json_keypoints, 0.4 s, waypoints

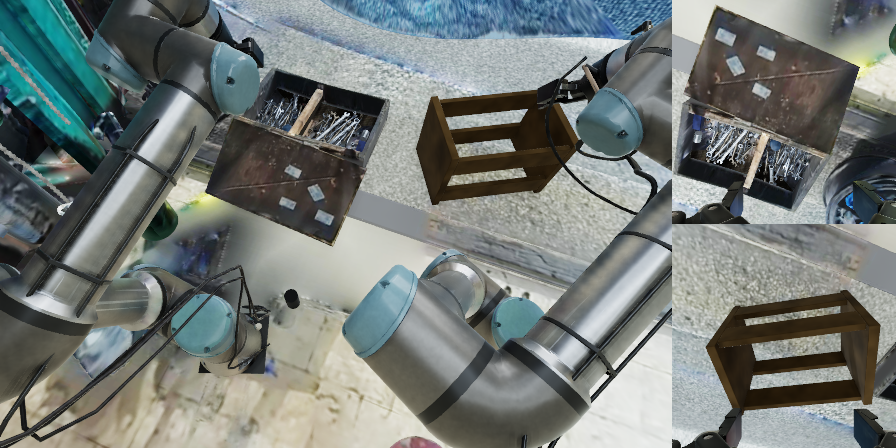R 378 -380 431, 49 -2 -87, 1 100 -2, 88. L 453 265 425, 36 -6 -93, -1 100 -6, 88. Camera -169 49 977, 46 1 -89, 1 -100 0
{"right": {"points": [318.6, -377.6, 535.3, 377.6, -433.9, 432.1, 378.3, -326.4, 429.8]}, "left": {"points": [409.4, 271.8, 537.0, 452.5, 318.7, 422.0, 453.1, 211.3, 428.7]}}

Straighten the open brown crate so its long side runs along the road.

{"left": {"points": [498.9, 105.7, 512.1, 522.2, 149.4, 390.2, 527.5, 42.4, 400.5]}}
